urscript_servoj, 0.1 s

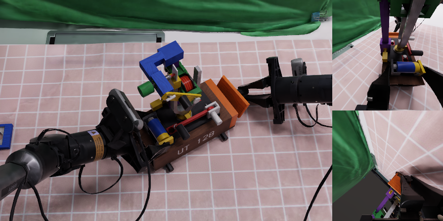R joints -6 140 -101 71 62 13, 521 -150 38, 27 81 -52, -73 -18 -66, 18. L joints -18 106 -51 70 -36 -45, 388 51 92, 47 -72 -51, -84 -54 -1, 71. Camera -1 14 861, 49 1 -87, 3 -100 0
servoj([-0.1037, 2.4432, -1.7574, 1.2381, 1.0889, 0.2206]) # right
rq_move(210) # right
servoj([-0.3117, 1.8466, -0.8946, 1.2270, -0.6256, -0.7840]) # left
rq_move(74) # left

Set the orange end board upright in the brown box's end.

servoj([-0.0995, 2.4412, -1.7565, 1.2332, 1.0872, 0.2242]) # right
rq_move(255) # right
rq_move(91) # left
